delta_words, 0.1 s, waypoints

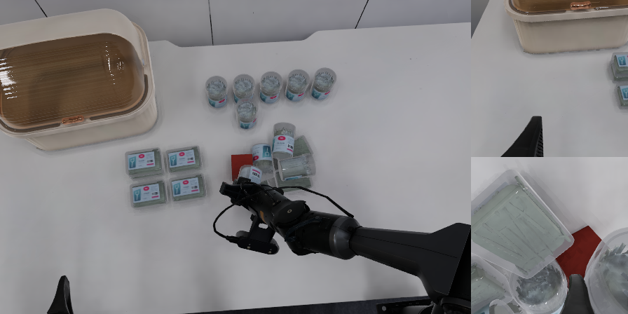R 26 751 203, -31 81 49, -89 -43 15, 51. L -298 559 -1, -16 53 84, 99 3 17, 99. Camera 845, 0 94 34, 100 0 0

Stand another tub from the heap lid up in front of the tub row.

R right 30 up 30 away 30 tipnear 7 cw 11 tipleft 15 close 6 L right 0
